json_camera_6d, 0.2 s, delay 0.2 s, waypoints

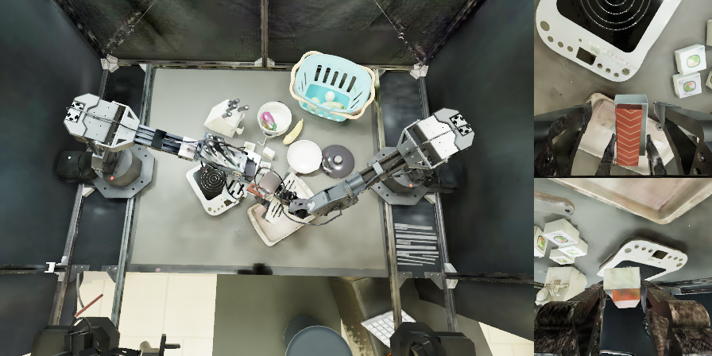R -20 41 934, -65 -19 73, -50 84 -23, 35. L -65 28 936, -2 27 96, 47 -85 25, 65. Camera 1020, 1 -27 -96
{"right": {"position": [-0.020, 0.041, 0.934], "rotation": [0.567, 0.515, 0.642, -0.500, 0.835, -0.228], "gripper": 0.035}, "left": {"position": [-0.065, 0.028, 0.936], "rotation": [-0.884, -0.455, 0.111, 0.468, -0.849, 0.246], "gripper": 0.065}}

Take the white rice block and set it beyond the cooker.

{"right": {"position": [-0.027, 0.044, 0.925], "rotation": [0.556, 0.519, 0.649, -0.489, 0.836, -0.249], "gripper": 0.022}, "left": {"position": [-0.066, 0.028, 0.937], "rotation": [-0.884, -0.454, 0.108, 0.466, -0.849, 0.249], "gripper": 0.065}}
